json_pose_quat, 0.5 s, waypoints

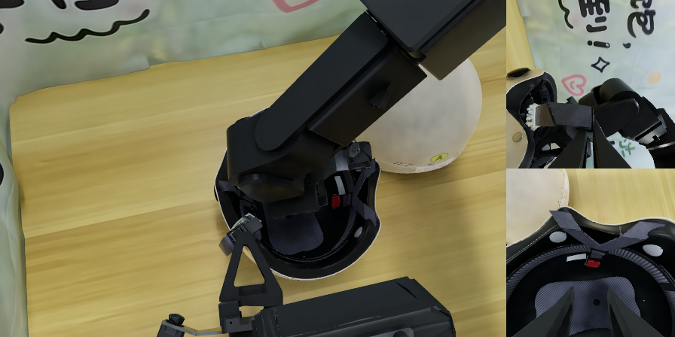R 262 -78 129, -11 -52 -85, -99 15 3, 34. L 197 38 219, 99 -10 7, -7 0 100, 5. Camera 120 45 726, 30 -6 -95, -21 -98 0
{"right": {"position": [0.262, -0.078, 0.129], "rotation": [0.219, 0.631, -0.725, 0.168], "gripper": 0.034}, "left": {"position": [0.197, 0.038, 0.219], "rotation": [0.539, 0.507, 0.459, 0.492], "gripper": 0.005}}

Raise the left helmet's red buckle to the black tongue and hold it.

{"right": {"position": [0.265, -0.082, 0.114], "rotation": [0.267, 0.578, -0.740, 0.217]}, "left": {"position": [0.197, 0.038, 0.218], "rotation": [0.539, 0.507, 0.460, 0.490], "gripper": 0.000}}
